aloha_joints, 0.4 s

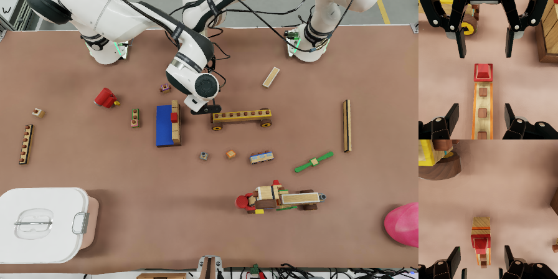R joints 22 42 36 -97 -2 112 49, 276 -19 81, -50 -8 -86, 13 -99 1, 63. L joints -40 37 -45 -116 71 118 -136, 192 -25 66, 51 6 -86, 12 -99 0, 64. Camera 830 28 933, -35 -2 -94, 0 100 -2
[-0.693, 0.651, -0.788, -2.032, 1.240, 2.058, -2.371, 0.72, 0.385, 0.735, 0.629, -1.686, -0.030, 1.952, 0.862, 0.71]

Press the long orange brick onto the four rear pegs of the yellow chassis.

[-0.703, 0.718, -0.742, -2.008, 1.289, 2.089, -2.386, 0.71, 0.395, 0.761, 0.624, -1.741, -0.040, 2.044, 0.870, 0.71]
